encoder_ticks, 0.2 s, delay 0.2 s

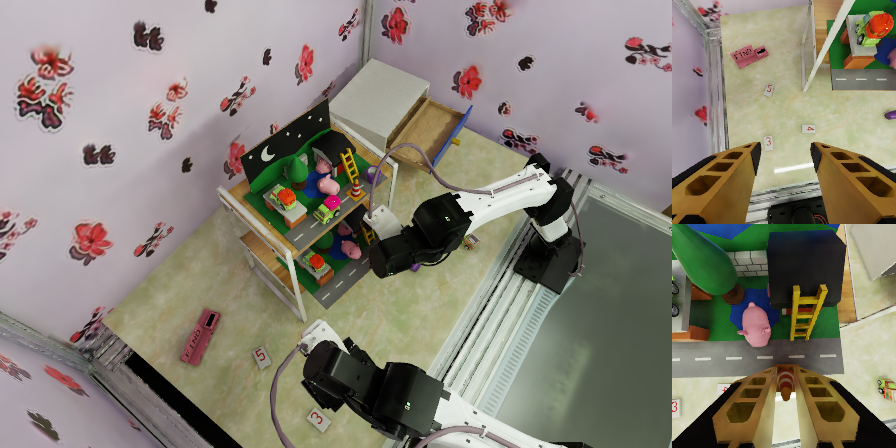R joints 61 123 126 -82 31 68, 296 45 201, 53 -10 -84, -18 -98 0, 15. L joints 10 58 69 -68 13 18, 240 315 250, 56 -10 -82, -17 -98 0, 52. Camera 119 448 1024, 31 -42 -86, -81 -59 0
2744,3447,3487,1119,2405,2821,15,2165,2703,2831,1275,2191,2251,52

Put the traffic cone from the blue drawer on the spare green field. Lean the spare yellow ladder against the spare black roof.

2724,3445,3451,1174,2414,2785,0,2165,2703,2831,1275,2191,2251,52
